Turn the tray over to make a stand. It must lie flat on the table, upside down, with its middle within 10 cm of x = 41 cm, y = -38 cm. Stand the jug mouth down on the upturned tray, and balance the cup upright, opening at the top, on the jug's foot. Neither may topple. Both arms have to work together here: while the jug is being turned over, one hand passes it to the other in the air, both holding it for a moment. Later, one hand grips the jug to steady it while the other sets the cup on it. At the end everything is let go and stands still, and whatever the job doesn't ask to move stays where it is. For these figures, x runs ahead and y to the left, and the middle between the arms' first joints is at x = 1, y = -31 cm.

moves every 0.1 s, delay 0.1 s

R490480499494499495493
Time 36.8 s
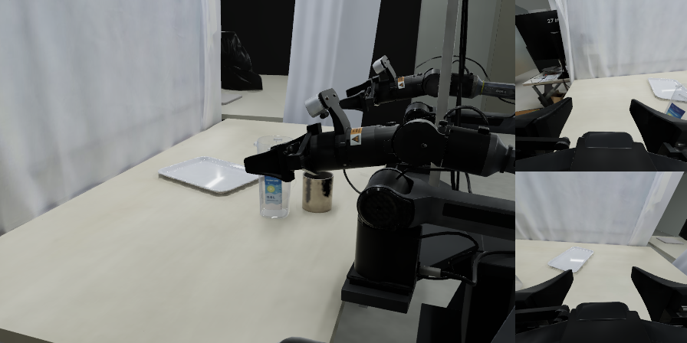C518 R560549561410523537535489593100 L502549421409521535538512592101

R480460498488498490493
R465448498484498489490
R456450498483499488493
R454465498486500489491
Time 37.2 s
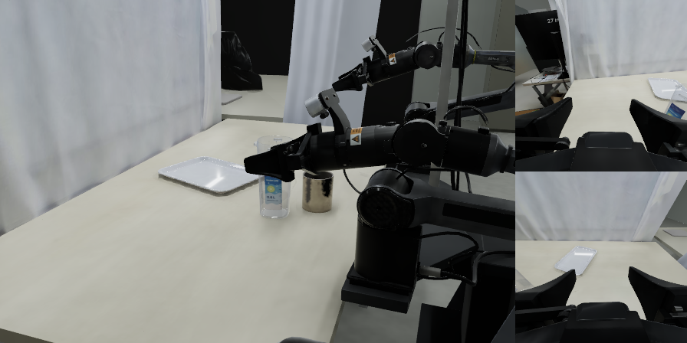C518 R552537560413537531533498594089 L502549421409521535538512592101

R457477498489501490494
R459483500492502490500
R472489501496501493500
R471492499496501494494
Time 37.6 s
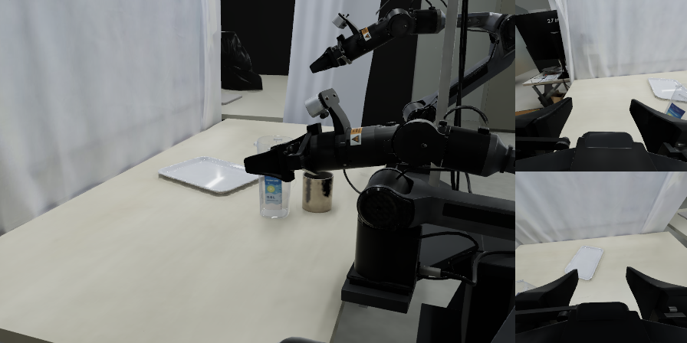C518 R538528560418550526534507594082 L502549421409521535538512592101

R466495498496501493494
R459494497495502493500
R471495498497502495500
R470499497497502495494
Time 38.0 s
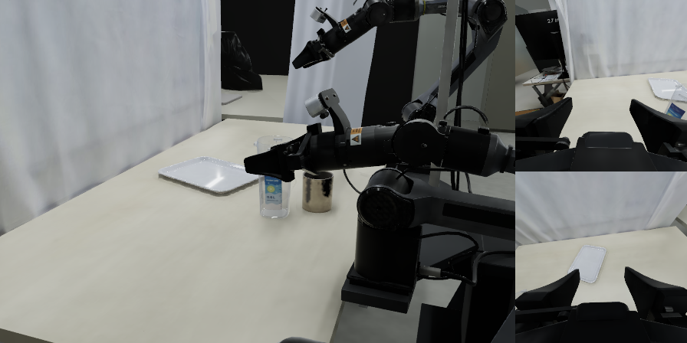C518 R527527559422558524536510593077 L502549421409521535538512592101

R466502495497502494494
R459503494497502493500
R470502496499501495500
R471505495499502495495
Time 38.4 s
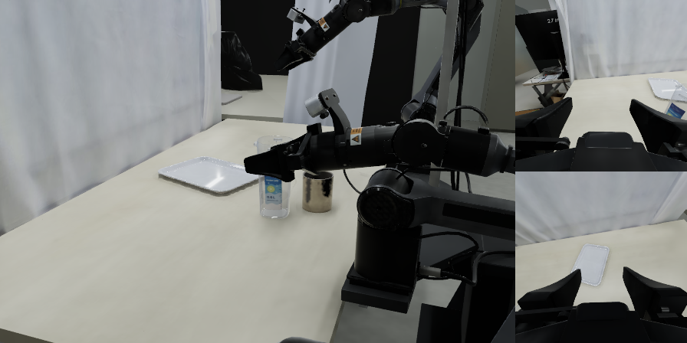C518 R515528558427565523539511591071 L502549421409521535538512592101

R467508493499502495495
R461510492498503494500
R472507494499502496500
R473509493499502496500
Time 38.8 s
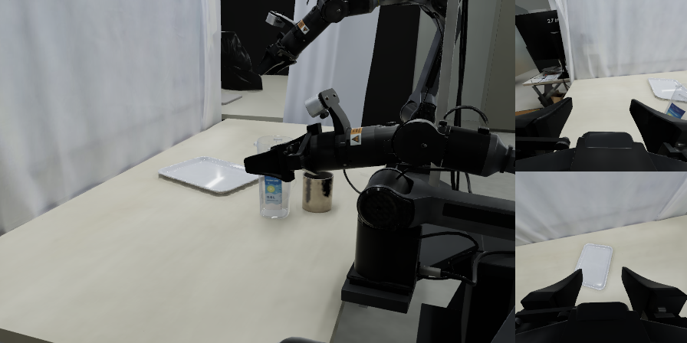C518 R505531556432570523542512590067 L502549421409521535538512592101

R469513491499503496500
R464516489499503495500
R474512492500502496500
R476514492501502496492
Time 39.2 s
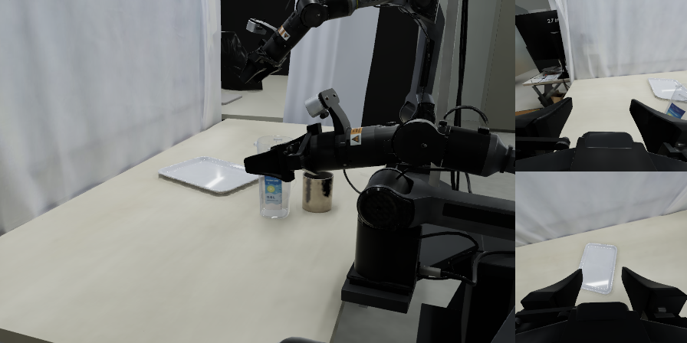C518 R494536553436573523545512588067 L502549421409521535538512592101

R473517490501503496492
R467521487500503496500
R477516490500502497500
R479517490501503497495
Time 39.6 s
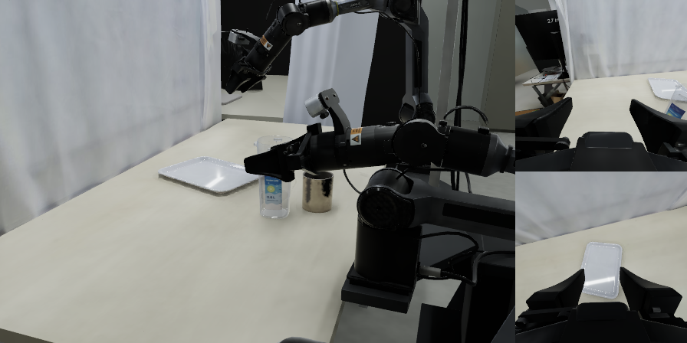C518 R485542549440576524548510587059 L502549421409521535538512592101

R477520489501503497495
R472525486501504496500
R480519490501502497500
R482520489501503497500
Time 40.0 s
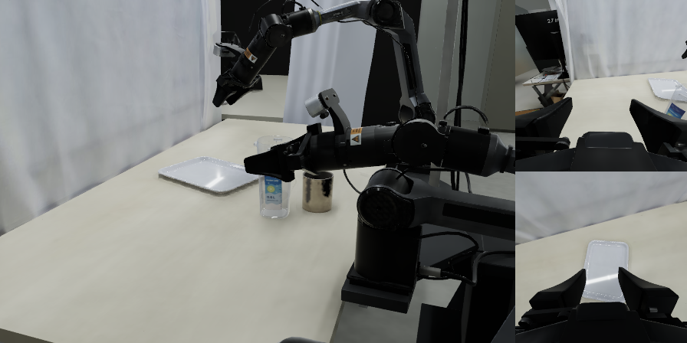C518 R477550546444579526551509585055 L502549421409521535538512592101

R481523488502503497500
R477528485502504497500
R484522489502502497500
R486523489502502497492
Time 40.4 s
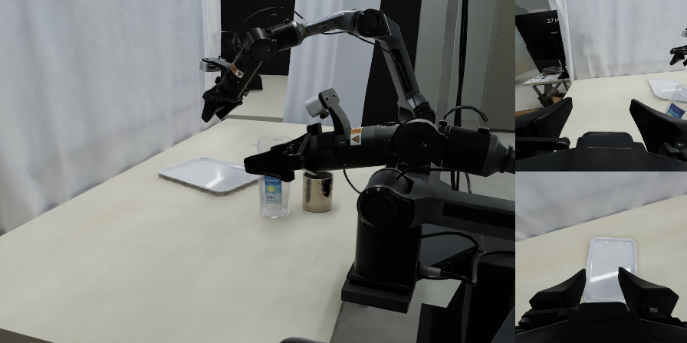C518 R472557542447581527554507584055 L502549421409521535538512592101

R485525488502503498492
R482530485502504498500
R488523489502503498500
R490524489502503498500
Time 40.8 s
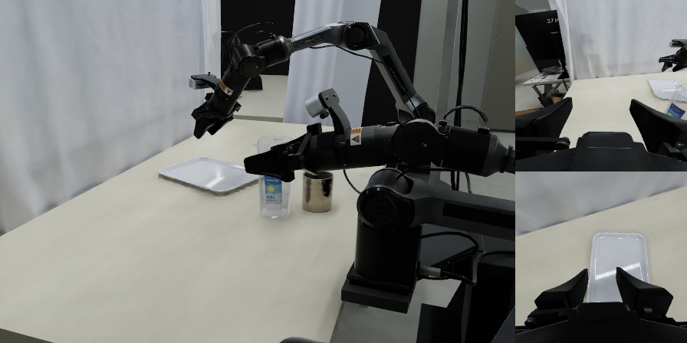C518 R466568537451582530557504582048 L502549421409521535538512592101

R489527489502503498500
R487530487503503498500
R491524489503502498500
R494521491503502498492
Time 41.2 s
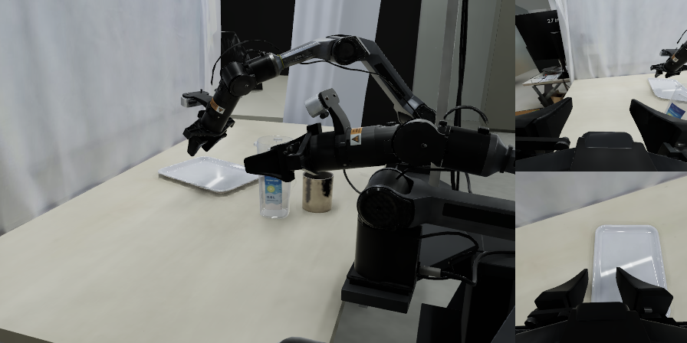C518 R462578533455583532560502580048 L502549421409521535538512592101

R495517493502502499492
R496515494502502500500
R497513494502502500500
R497510495503502500500
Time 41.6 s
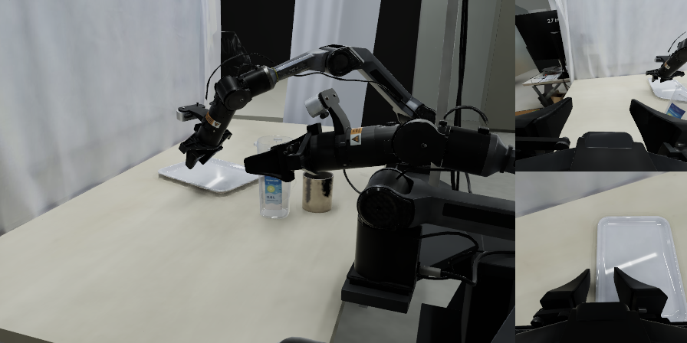C518 R461585530456584533561501579040 L502549421409521535538512592101

R497507496
R498506497
R498506498
R498506498502501499500
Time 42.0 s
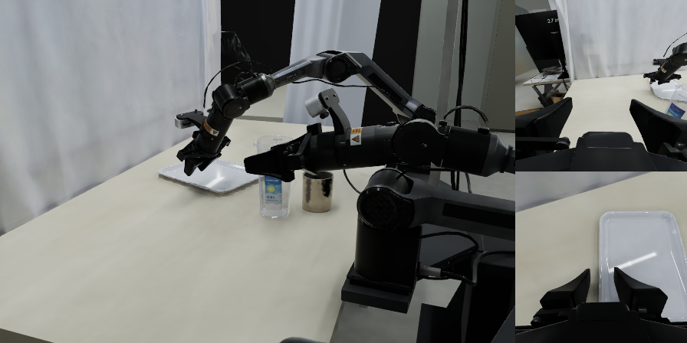C518 R460589529457583534562500578040 L502549421409521535538512592101

R498505497
R499503498
R500501498
hold
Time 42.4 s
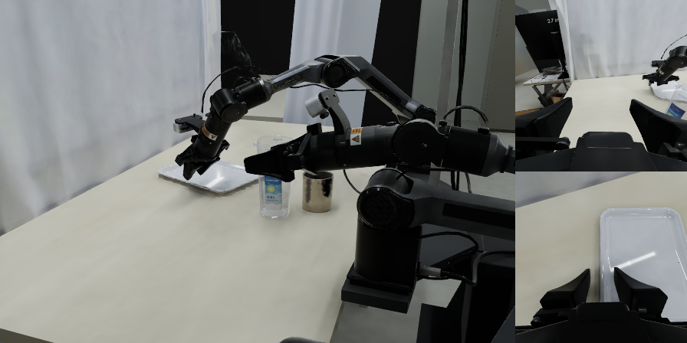C518 R459591528458583535563499578040 L502549421409521535538512592101

R501498500
R501498499
R501498499
R501498499
hold
hold
R500498500
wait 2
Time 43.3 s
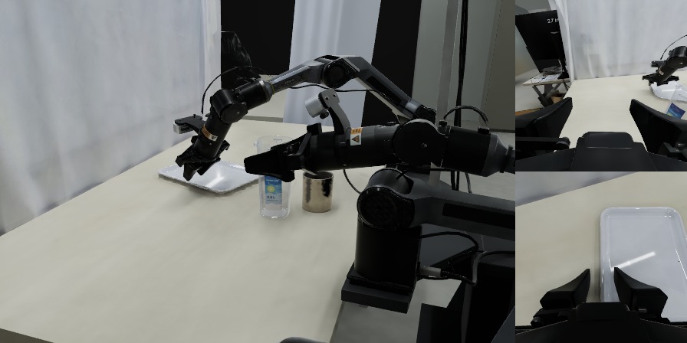C518 R459591528458584535563499578040 L502549421409521535538512592101

hold
hold
R499502502
R498505503
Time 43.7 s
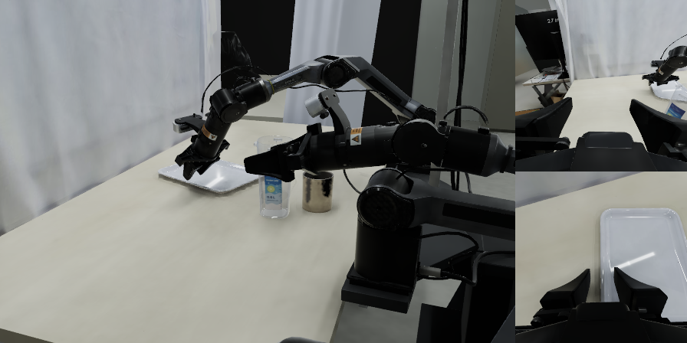C518 R459591528458583536563498578040 L502549421409521535538512592101

R497506503
R496506504
R495506505
R495505505
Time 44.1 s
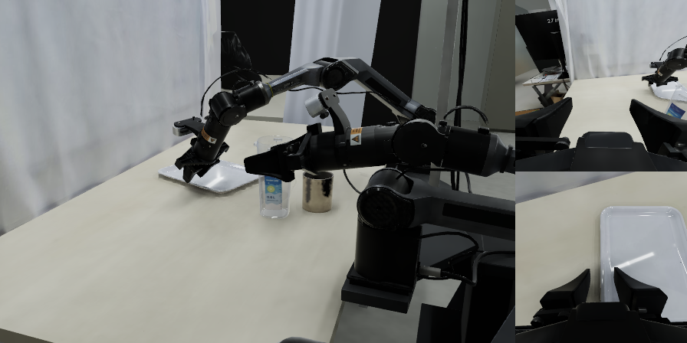C518 R459593528458583536563498578040 L502549421409521535538512592101

R495505506
R495506507
R495506507
R495506507
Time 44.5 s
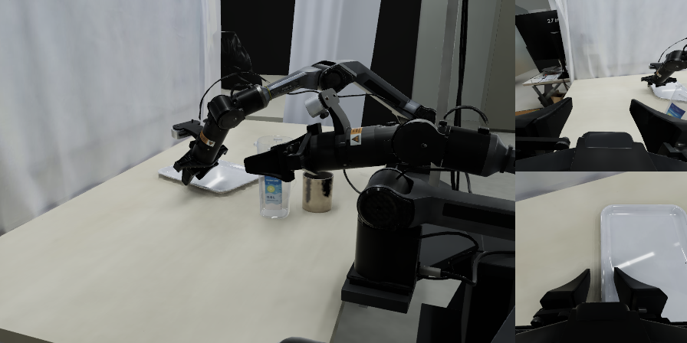C518 R458595529459583537563498577040 L502549421409521535538512592101

R494506507
R494505507
R494505507500500501500
R494506506
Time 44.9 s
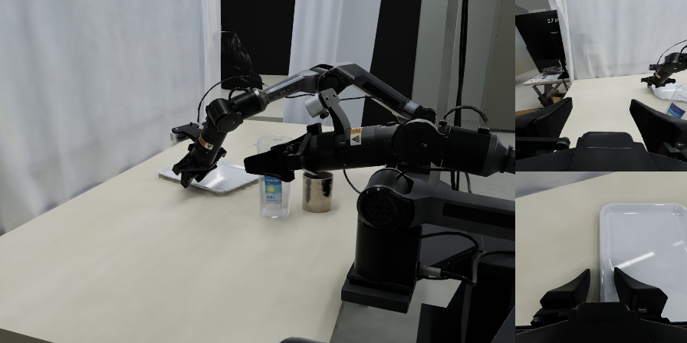C518 R457597530459583537564497577040 L502549421409521535538512592101

R494505505
R494505506
R493505507
R493506506
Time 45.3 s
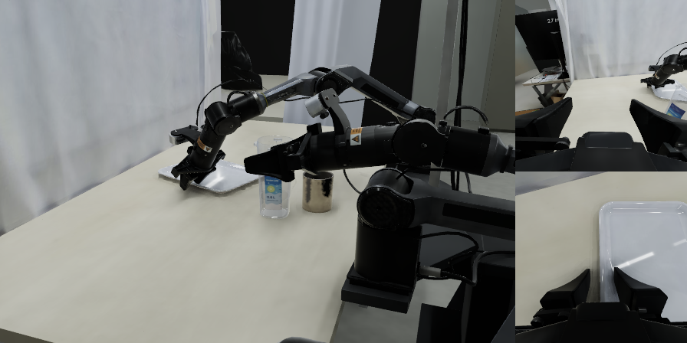C518 R456598531459583537564497577040 L502549421409521535538512592101

R493508506
R494510506
R496512506
R497514506
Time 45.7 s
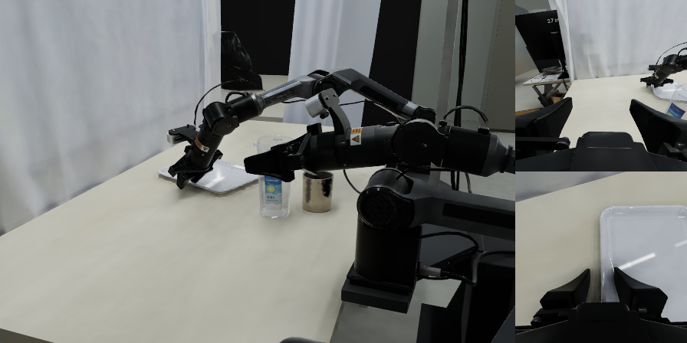C518 R454598532457582537564498577040 L502549421409521535538512592101

R497516506499500499500
R497518506
R500500500500500500500
R500500500
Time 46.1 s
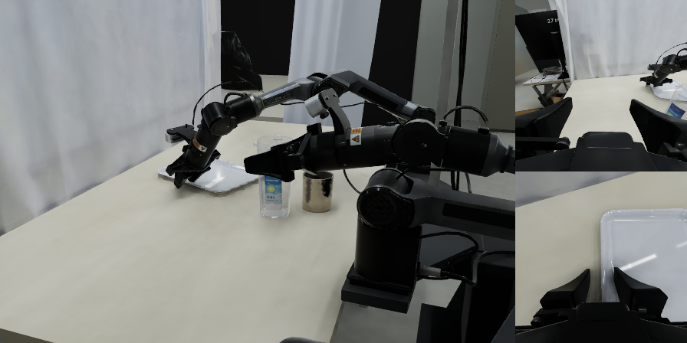C518 R452598533456582538564499577040 L502549421409521535538512592101

R501503501
R501502501
R501502501
R501502501500500500482
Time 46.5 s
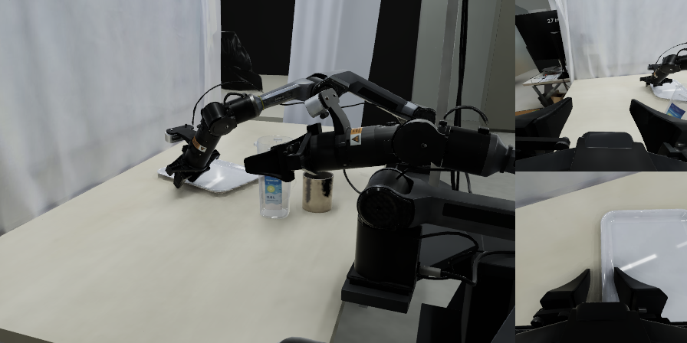C518 R452598533456582538564499577040 L502549421409521535538512592101

R501502501500500500482
R501502501499500499470
R500502499499500500477
R500503499499500500486
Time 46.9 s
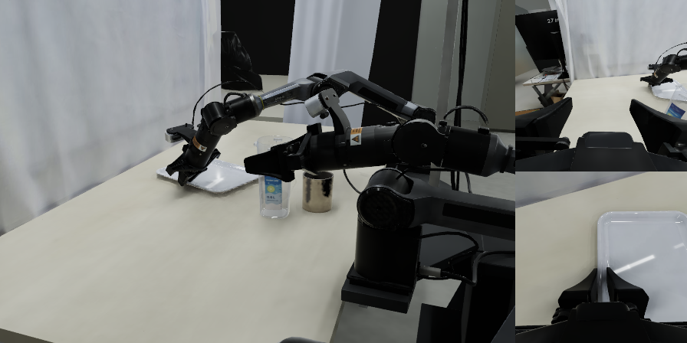C518 R452598534457581539564498577015 L502549421409521535538512592101

R500503499498500500486
R500503499498500500486
R500503499
R499482492492498501490
R498462485487495503490
R498445477481493505490
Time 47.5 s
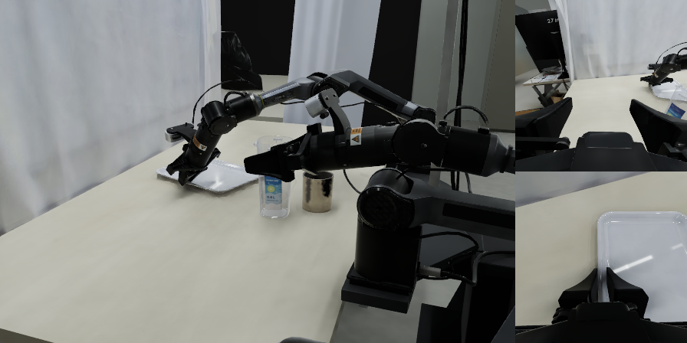C518 R453596533457582537563498578014 L502549421409521535538512592101

R496435473477493508488
R495432473476494511490
R496431475476495513491
R498429481477497515491
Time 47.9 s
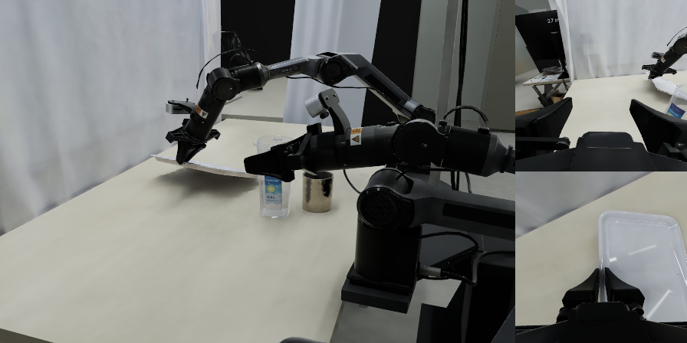C518 R453579524451586515559520578010 L502549421409521535538512592101

R498426486478499517491
R498428493479501519491
R499433497480503520491
R501442504482506521491
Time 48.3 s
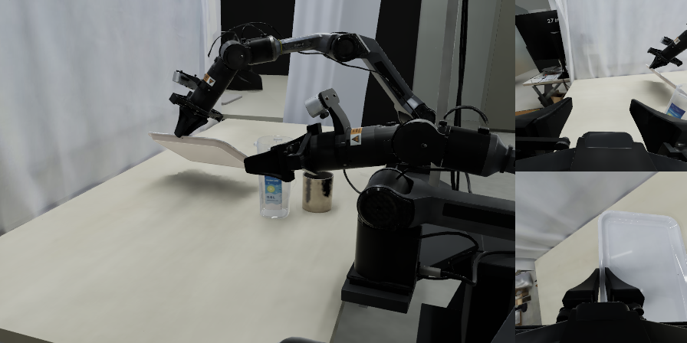C518 R454561520440580496556545570010 L502549421409521535538512592101

R502450510483509522491
R505458516483511523491
R507463519483512524491
R510467521482511524491
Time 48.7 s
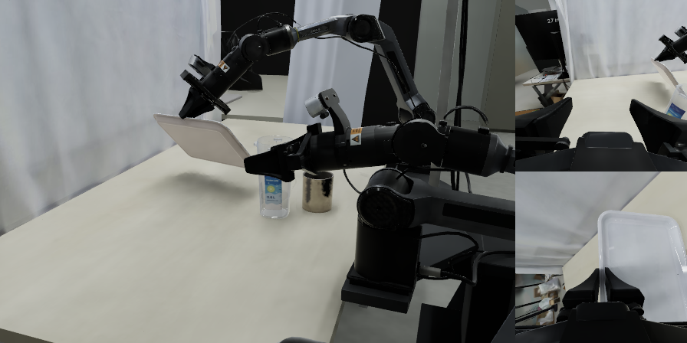C518 R457552522427567490552565555010 L502549421409521535538512592101

R513468521482511525491
R517470522482511525491
R520471524484512526491
R523473522484510526491
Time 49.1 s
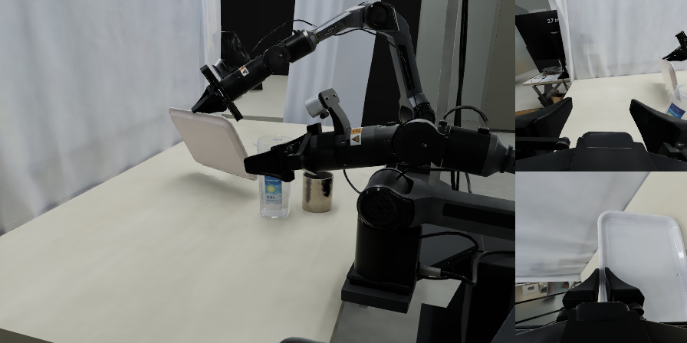C518 R464551528415551491545582535010 L502549421409521535538512592101

R523474519486507524491
R519474515488506521491
R515475512491504519491
R512476510493503517491
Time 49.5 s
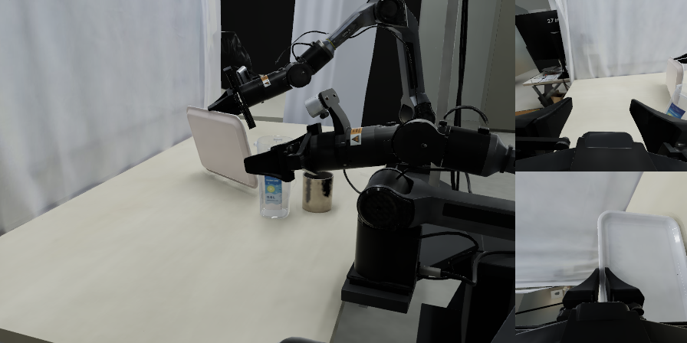C518 R473551533407536493534592520010 L502549421409521535538512592101

R510476510493503516491
R509477509494503514491
R507477508495503513491
R506477507496502513491
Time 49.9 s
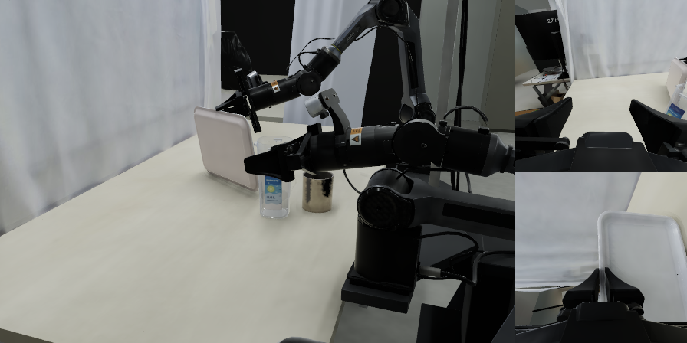C518 R477552535404528493527595513010 L502549421409521535538512592101

R506477508496502513491
R506478509496503512491
R505479508496503511491
R503479506497502510491
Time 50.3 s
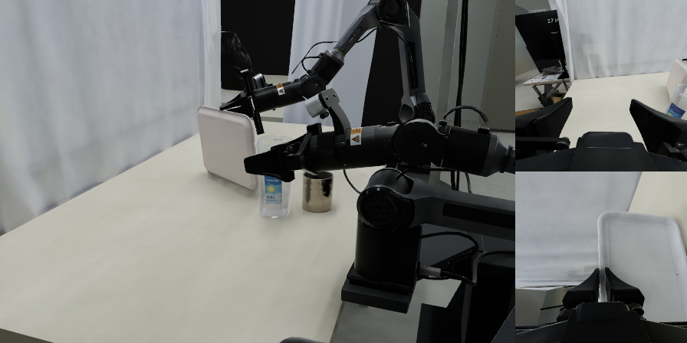C518 R479552536403523493523597510010 L502549421409521535538512592101

R501478506498502509491
R500479506498502508491
R500479506498502508491
R500479506498502508491
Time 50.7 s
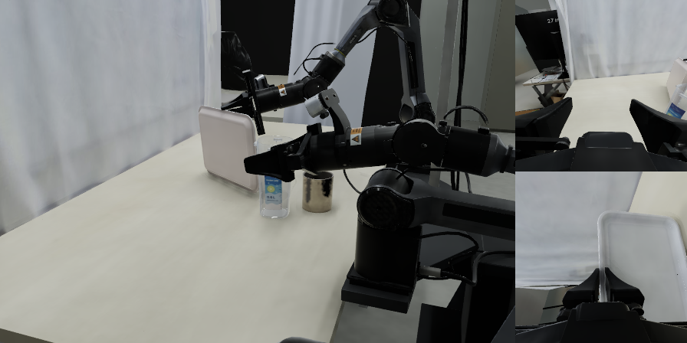C518 R480552536403522493521597509009 L502549421409521535538512592101

R500479506499502508491
R500479506499502508491
R500479506499502508491
R500479506499502508491
R500479506499502508491
R500479506499502508491
R499481505499502507491
R499486504499501505491
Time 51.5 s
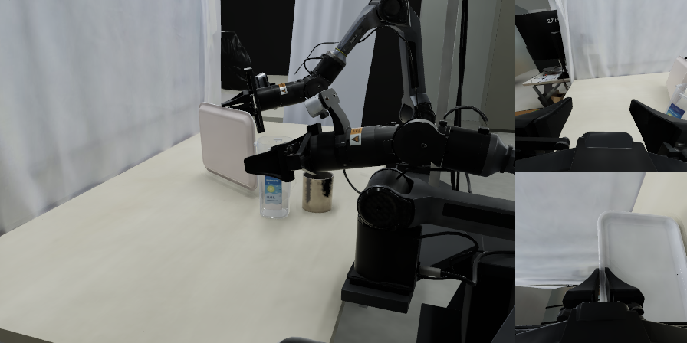C518 R480549536402518494518598509009 L502549421409521535538512592101

R499493503
R499496502
R499497501
R499497500
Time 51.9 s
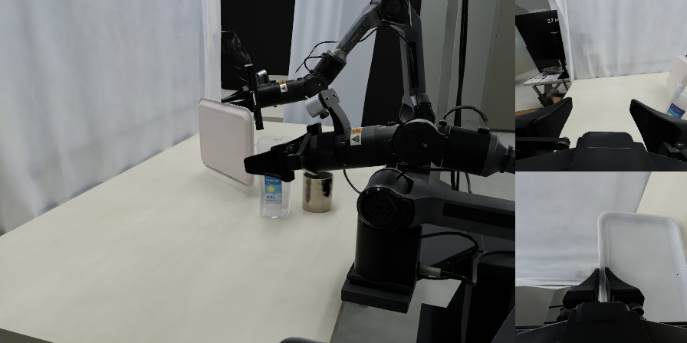C518 R480547537401516495516598508009 L502549421409521535538512592101

R499497500
R499497500
R500497500
R500497500
R500498500
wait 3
R488501491496500504491
R475503483493500509491
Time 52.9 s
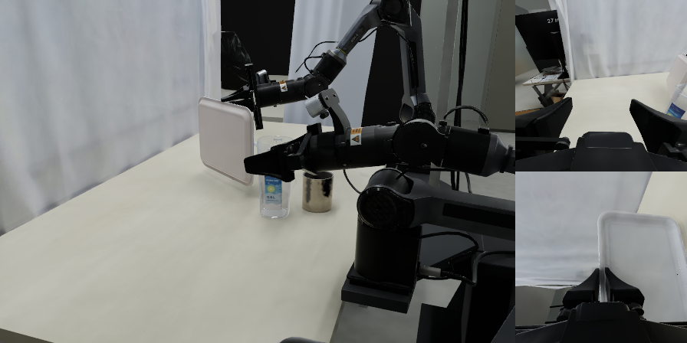C518 R479547537401515494514599507009 L502549421409521535538512592101

R478503485494500508491
R486510488496500505491
R492518493497500502491
R499516499499500499514
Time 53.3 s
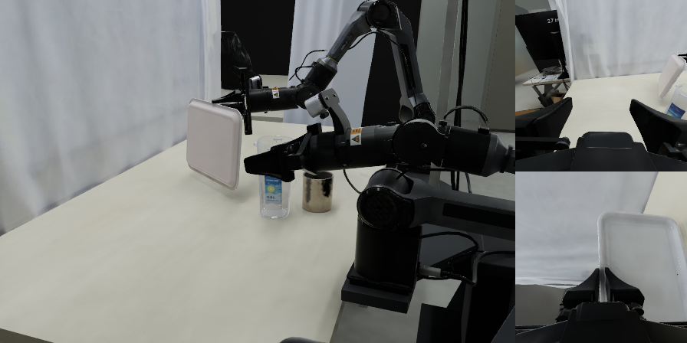C518 R474548534400506494506600502009 L502549421409521535538512592101

R506511504501500496500
R516510510504500493505
R523513515507500491500
R528519519509500488505
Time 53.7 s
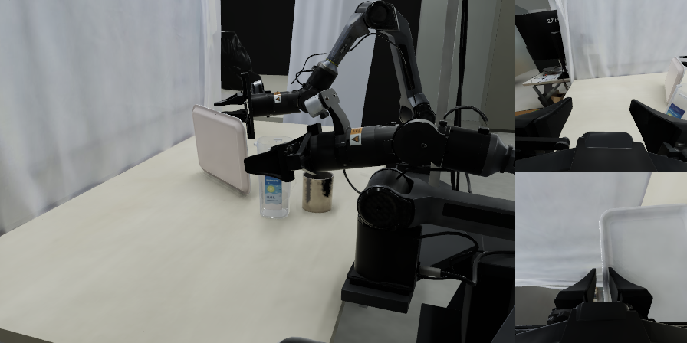C518 R477551536401509495509600502020 L502549421409521535537512592101

R530524520511499486507
R530530519511498485515
R530540518512498482512
R529551516512499480516
